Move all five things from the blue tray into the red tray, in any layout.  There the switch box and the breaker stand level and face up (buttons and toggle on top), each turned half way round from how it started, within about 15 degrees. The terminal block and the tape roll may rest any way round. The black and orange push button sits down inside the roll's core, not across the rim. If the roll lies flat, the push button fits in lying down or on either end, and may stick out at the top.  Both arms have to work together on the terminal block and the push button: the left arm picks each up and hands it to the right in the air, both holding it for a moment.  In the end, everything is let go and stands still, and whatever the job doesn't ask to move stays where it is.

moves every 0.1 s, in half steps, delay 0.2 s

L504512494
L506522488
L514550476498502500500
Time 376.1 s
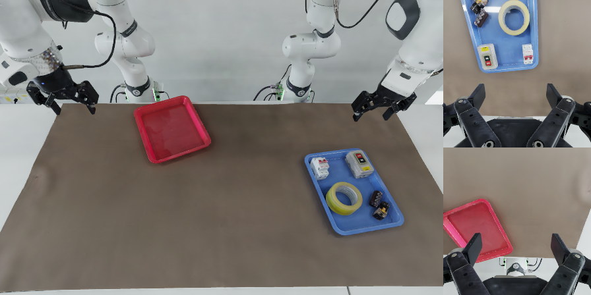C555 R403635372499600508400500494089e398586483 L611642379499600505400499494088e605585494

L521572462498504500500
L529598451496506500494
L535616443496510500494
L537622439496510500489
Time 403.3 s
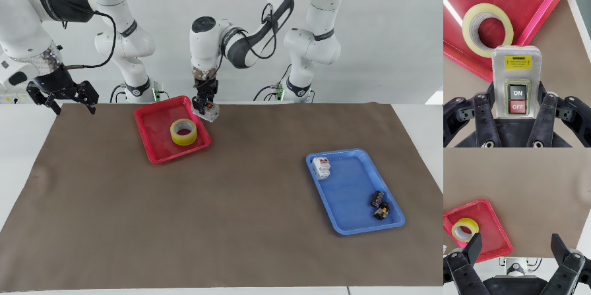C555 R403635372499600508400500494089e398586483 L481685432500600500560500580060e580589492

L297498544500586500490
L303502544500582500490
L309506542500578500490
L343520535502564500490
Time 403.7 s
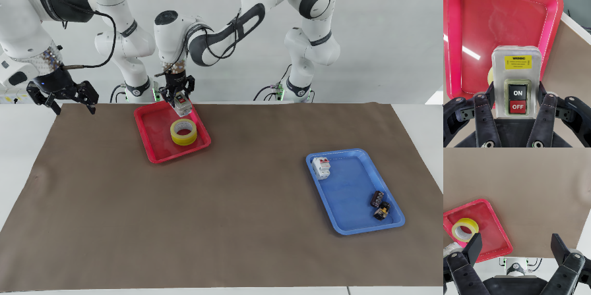C555 R403635372499600508400500494089e398586483 L455684438500600500587500549060e565599483

L373532527502550502490
L416552516502534502490
L448562509500522502490
L468568507498516502490
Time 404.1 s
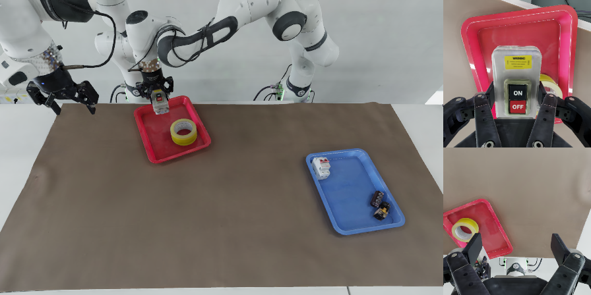C555 R403635372499600508400500494089e398586483 L437690442501600501597499526060e551612477

L472570507498512504490
L474570509496512504490
L480572512496512504490
L484568514496510504490
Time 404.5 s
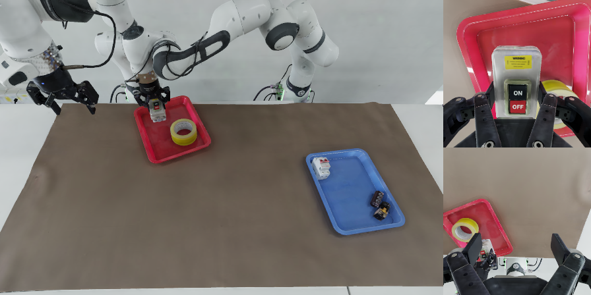C555 R403635372499600508400500494089e398586483 L435701441502600502597498524060e547619475

L488562514496510504490
L490548514496510504490
L490534514496508504490
L492518514496508504490
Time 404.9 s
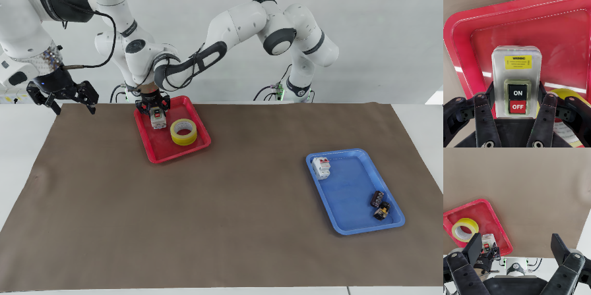C555 R403635372499600508400500494089e398586483 L434712442502600502597498523060e545622473

L494508514496508504490
L496500514494508504490
L496496514494508504490
L496494514494508504490
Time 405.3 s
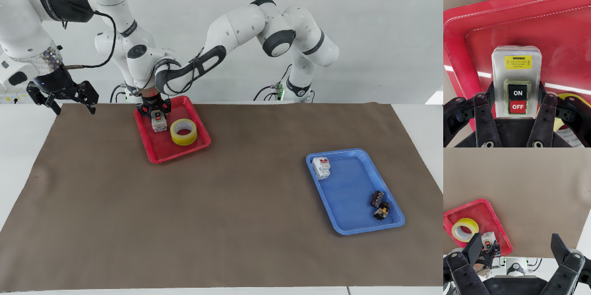C555 R403635372499600508400500494089e398586483 L434715442502600502597498523060e545623473

L496492514496508504490
L498492514496508504490
L498492514496508502490
L496492516496508502490
L498490516496508502490
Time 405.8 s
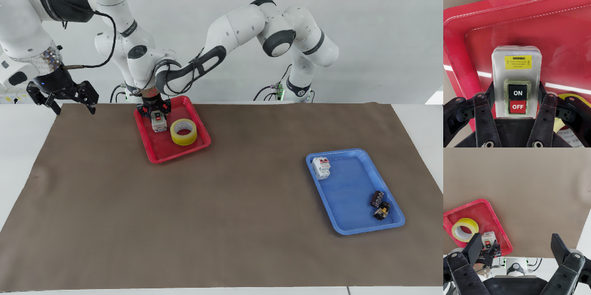C555 R403635372499600508400500494089e398586483 L434715441501600502597499523060e545622473

L500490514496506502490
L502490508
L504494504
L502496500
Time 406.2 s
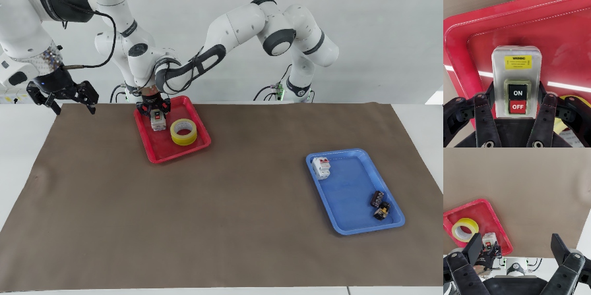C555 R403635372499600508400500494089e398586483 L433714443500600500598500520060e546621474

hold
L498504496
L498504496
L498504496
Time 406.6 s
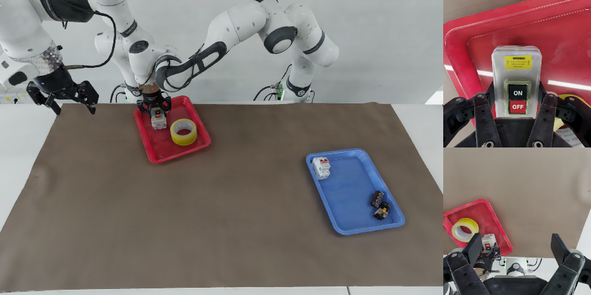C555 R403635372499600508400500494089e398586483 L434713444500600500598500519060e546620474

L498504496
L498504496
L498504498
L496504498
L496504500
L496502500
L496502500
L496502500
L496502500
L496502500
L496502500
hold
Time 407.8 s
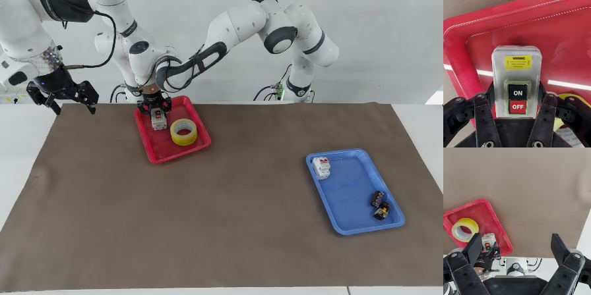C555 R403635372499600508400500494089e398586483 L434714443500600500598500520060e546620474

hold
hold
hold
L498498500502500500520
L498498500502500500520
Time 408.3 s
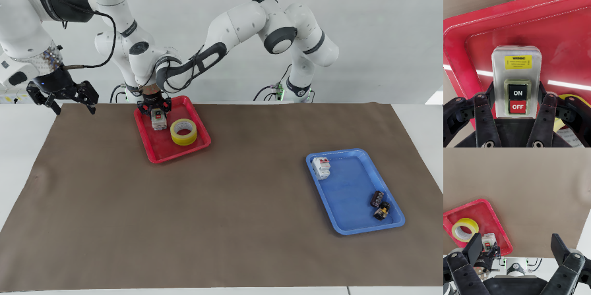C555 R403635372499600508400500494089e398586483 L434714443500600500598500520060e546620474

L498500502502500500520
L500500504502500500514
L502504506
L504506506
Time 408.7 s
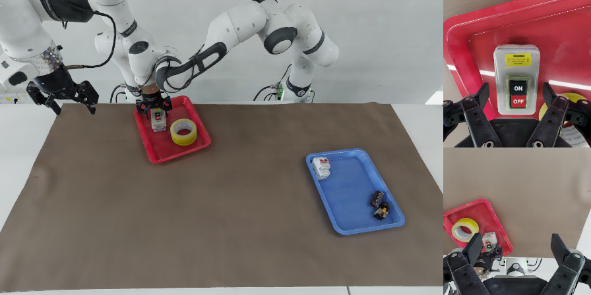C555 R403635372499600508400500494089e398586483 L433713443499600499598501520079e546621474

L504506506
L504504506
L502502506
L502498504
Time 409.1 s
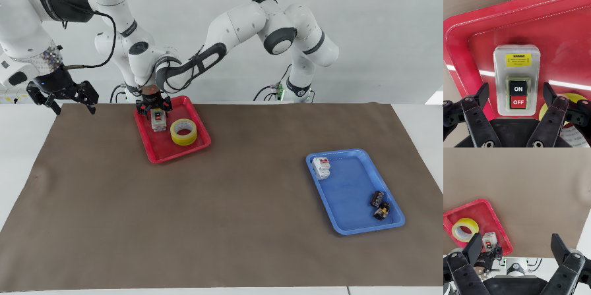C555 R403635372499600508400500494089e398586483 L433714443500600500598500520079e546621474

L502498504
L508482502
L512468502500496500500
L532444493500486500500
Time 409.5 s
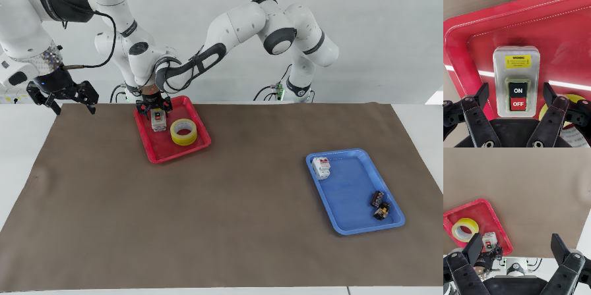C555 R403635372499600508400500494089e398586483 L433714443500600500598500519079e546621474

L552424485500478498500
L599418468498454498500
L639424455498434498500
L685450444496414496500
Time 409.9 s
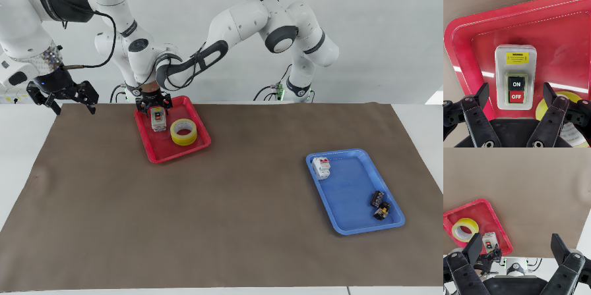C555 R403635372499600508400500494089e398586483 L435707442499600502596500527079e550616474

L715472436496400496500
L731488433494394496500
L735496435492390498500
L731494439492392498500
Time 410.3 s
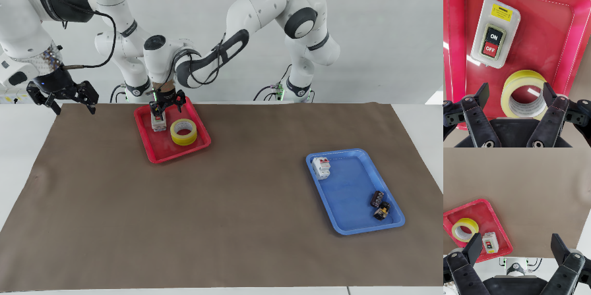C555 R403635372499600508400500494089e398586483 L458701431500600504576498565079e563604476

L725490445492392498500
L721488448492394498500
L717486450492394498500
L713486450492394500500
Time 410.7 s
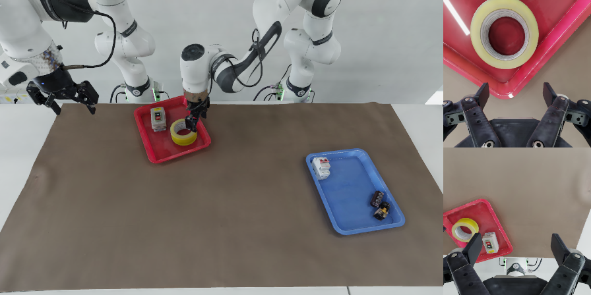C555 R403635372499600508400500494089e398586483 L488700420500600503534497594079e578593484

L709486450494394500500
L707486450494394500500
L705488452494394500500
L701488452494394500500
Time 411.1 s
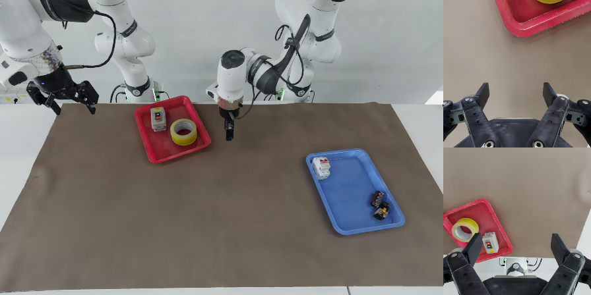C555 R403635372499600508400500494089e398586483 L517699410501600503483497599079e588587491

L697490454494394500500
L695488454494396500500
L693488454494396500500
L691488454494396500500
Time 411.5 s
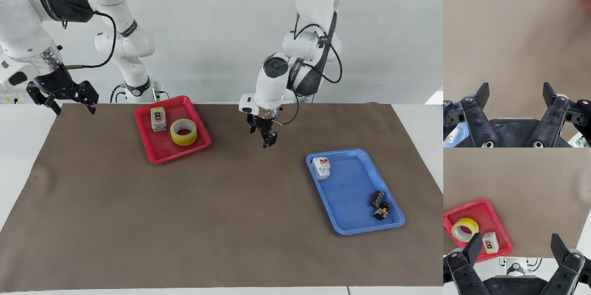C555 R403635372499600508400500494089e398586483 L546697399501600503437499578079e595585495

L689488454494394500500
L687490456494396500500
L683490456494398498500
L667488455494406498500
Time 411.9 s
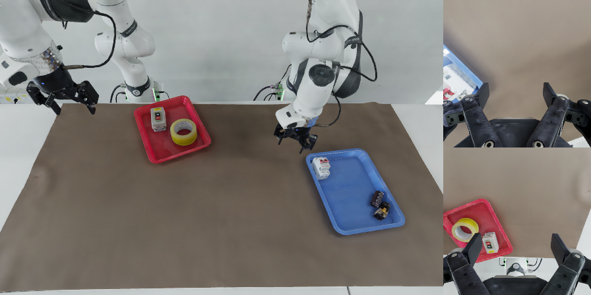C555 R403635372499600508400500494089e398586483 L574696390500600503407499537079e600585496

L651486455496414498500
L605490466496438498500
L567498475498458496500
L530506487500476496500
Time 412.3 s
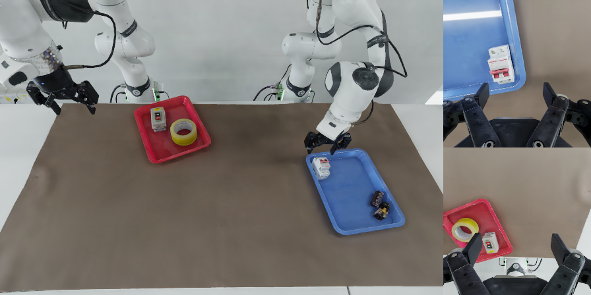C555 R403635372499600508400500494089e398586483 L598694383499600500400499496079e603585495

L514508494500484496500
L512506496500488496500
L512504498500490496500
L512502498500492496500
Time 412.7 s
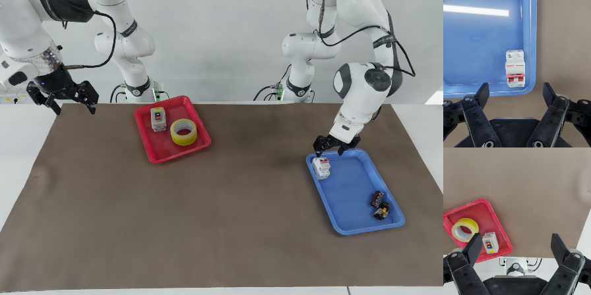C555 R403635372499600508400500494089e398586483 L600694382499600500401499489079e604585494

L512504498500492496500
L512504498500494496500
L512504498
L510502498
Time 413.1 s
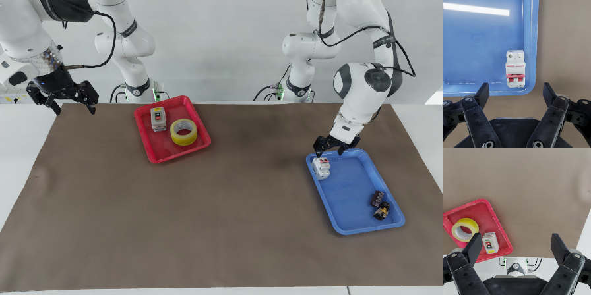C555 R403635372499600508400500494089e398586483 L600694382499600500401499486079e604585494

L506500498
hold
hold
hold
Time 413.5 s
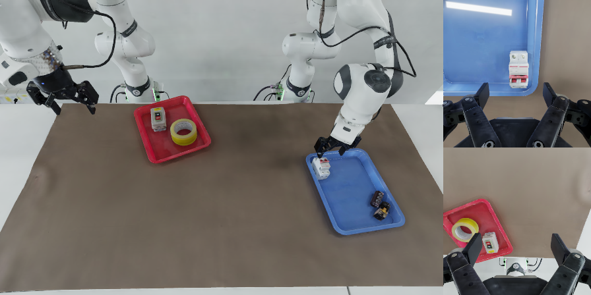C555 R403635372499600508400500494089e398586483 L601694382500600500401501485079e604585493

hold
L500514498
L500526498
L498550496
L498570496
L498584500
L498588506
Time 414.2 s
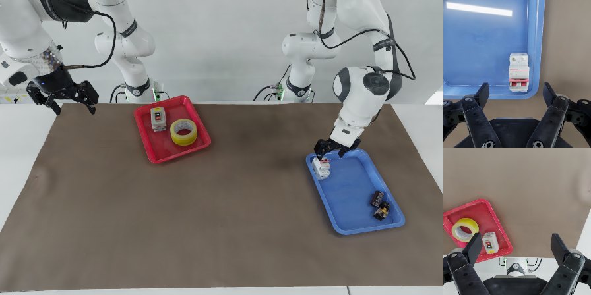C555 R403635372499600508400500494089e398586483 L602699380501600500401501485079e603586491

L498574508
L498556510
L498530512
L496512514
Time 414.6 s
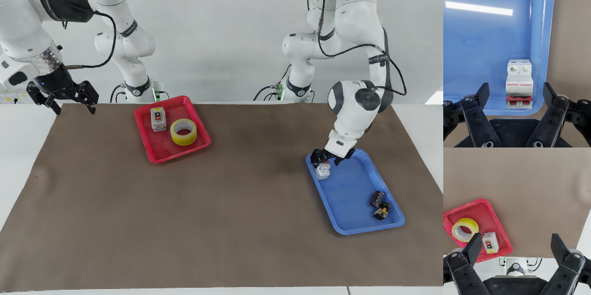C555 R403635372499600508400500494089e398586483 L602711380501600501401501485079e603587485

L496502516
L496500516
L496500516
L496500516
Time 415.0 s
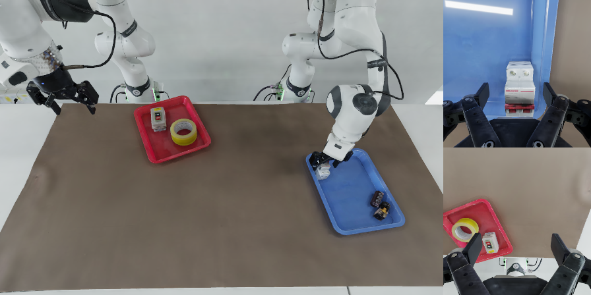C555 R403635372499600508400500494089e398586483 L602712380501600501401502485079e603588483

L496498516
L496498516
L496498516498500502460
L496494514498500502460
L496490512498500502460
L496490508500500502460
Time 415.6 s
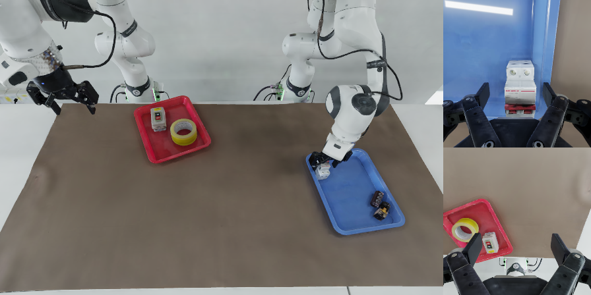C555 R403635372499600508400500494089e398586483 L602714381501600501401502485061e603588484

L496492504500500502460
L496498502500500502461
L496500500502500502464
L498500498500500502464
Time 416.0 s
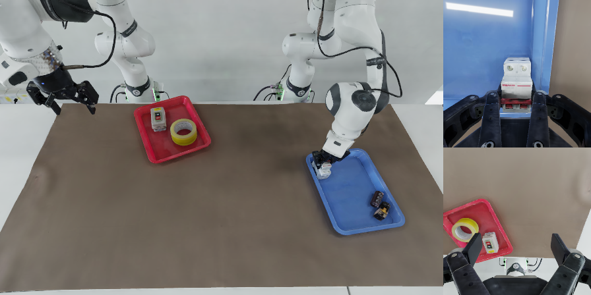C555 R403635372499600508400500494089e398586483 L602712382501600500401501485036e603587486

L498500498500500502464
hold
hold
hold
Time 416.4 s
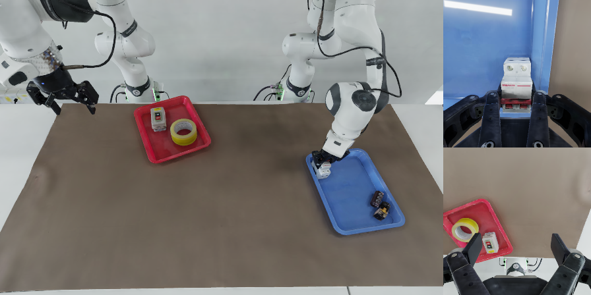C555 R403635372499600508400500494089e398586483 L601712382500600500401500484036e603587486

hold
hold
hold
hold
hold
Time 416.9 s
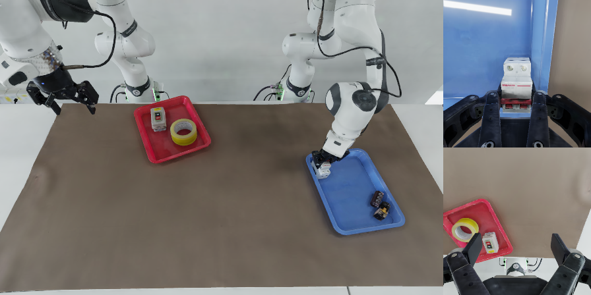C555 R403635372499600508400500494089e398586483 L601712382500600500401500485036e603587486

L502482500
L502466502
L500428504
L498396506502502500490
L484368512500510500490
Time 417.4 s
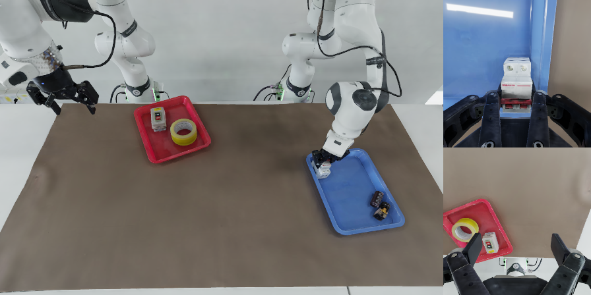C555 R403635372499600508400500494089e398586483 L601710382500600500401500485036e603587488

L472354515500518500490
L435384533500540498490
L405420548500558498490
L365460565500580498490
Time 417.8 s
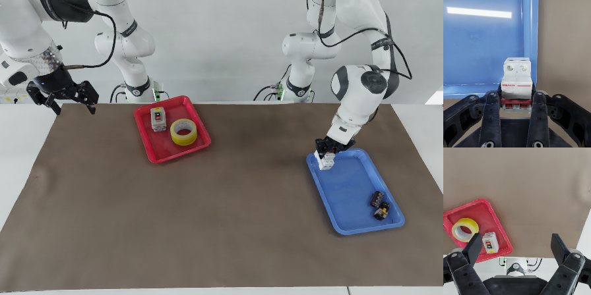C555 R403635372499600508400500494089e398586483 L598692384499600500400499494036e603584496

L338488581500594498490
L326502593500602498490
L326502601500606498490
L334498599498606498490
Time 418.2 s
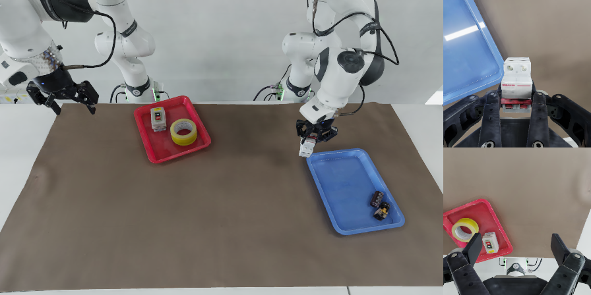C555 R403635372499600508400500494089e398586483 L574687393499600501408499539036e602583504

L340494597498604498490
L342494593498602500490
L342494591498602500490
L342496589498602500490
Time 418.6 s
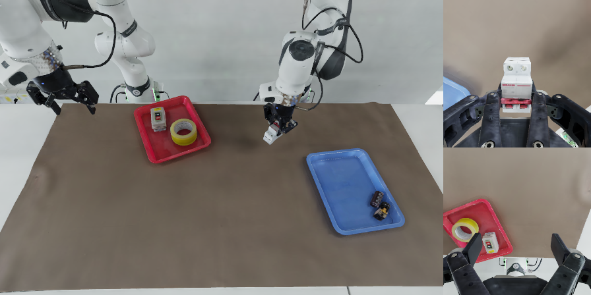C555 R403635372499600508400500494089e398586483 L547687408500600501443499582036e600583509

L340496585498602500490
L336494579498602500490
L329496573498604500490
L321500568500604500490
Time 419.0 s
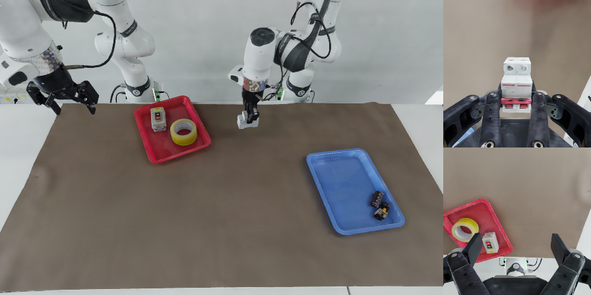C555 R403635372499600508400500494089e398586483 L524687424500600500495500600036e597583509

L317504566502604498490
L315508562502602498490
L315508560500602496490
L317510556498604494490
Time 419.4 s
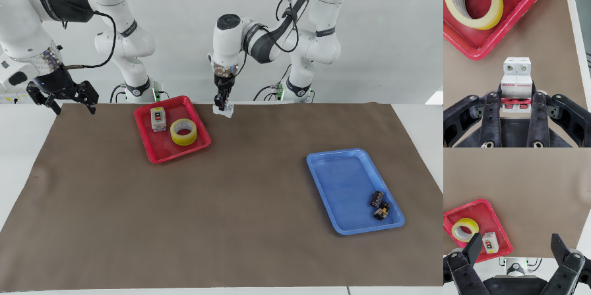C555 R403635372499600508400500494089e398586483 L498685438498600500548501588036e591584506

L317510556498604494490
L321514554498598494490
L327520551500594496490
L359540533500572496490
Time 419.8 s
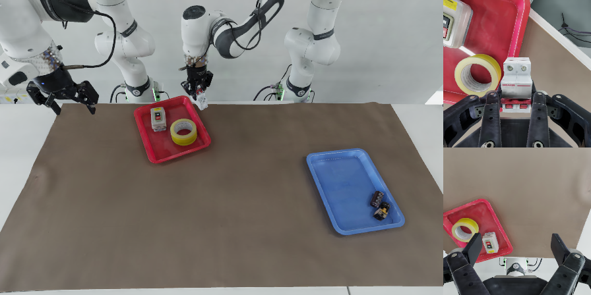C555 R403635372499600508400500494089e398586483 L473686451498600500587502550036e580588497

L388560518500554496490
L426586497498532496490
L452604483498516496490
L468608479496506498490
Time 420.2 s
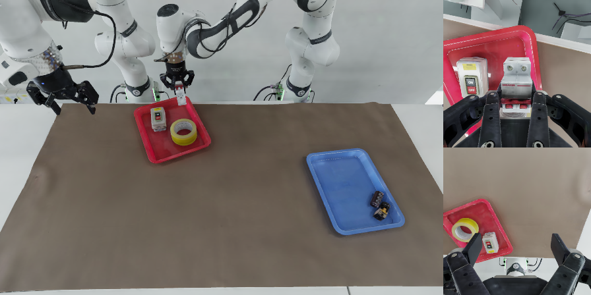C555 R403635372499600508400500494089e398586483 L457692459499600502598500519036e569594489

L476606480
L480586482
L486568484494500500490
L492542484492498500490
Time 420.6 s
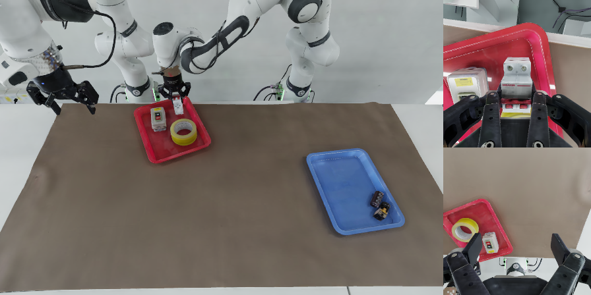C555 R403635372499600508400500494089e398586483 L454707458500600503599499515036e563599484

L496524484492498500490
L498512486492498500490
L498506486492498500490
L498506486492498500490
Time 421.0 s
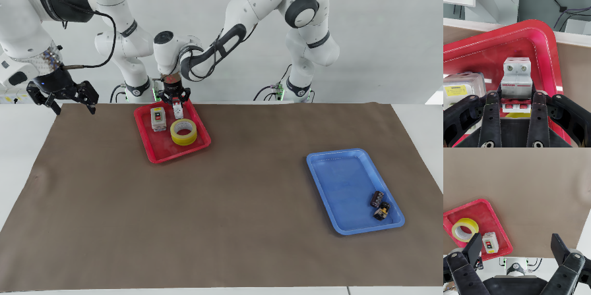C555 R403635372499600508400500494089e398586483 L453711458500600504599499515036e561601482

L498506486492498500490
L498506486492498500490
L498506486492498500490
L498506488492496500490
L500506492494496500490
L500506498
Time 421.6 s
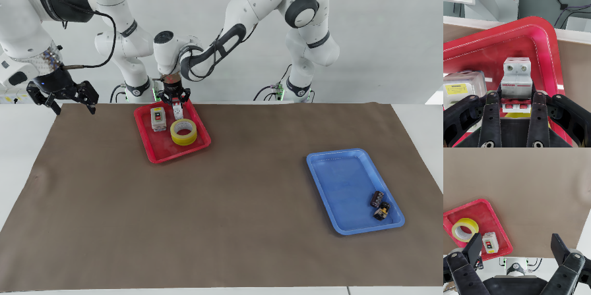C555 R403635372499600508400500494089e398586483 L453711457500600501599500514036e561601482

hold
hold
hold
hold
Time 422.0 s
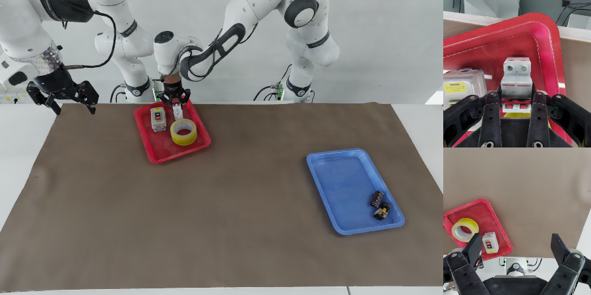C555 R403635372499600508400500494089e398586483 L453712457500600500599500515036e561601482

hold
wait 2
L500498500500500500523
L500498500500500500524
L500498500500500500523
